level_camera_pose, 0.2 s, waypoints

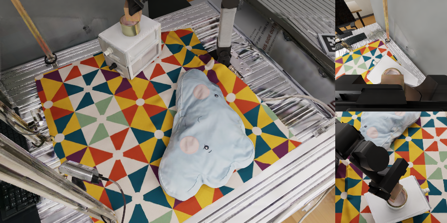R -138 564 812, -73 68 4, 7 1 100, 56. Camera 869, 1 87 50, 100 -1 0
R466641453427568504507501600056

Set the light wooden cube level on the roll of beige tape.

R462641453427568504506500600015
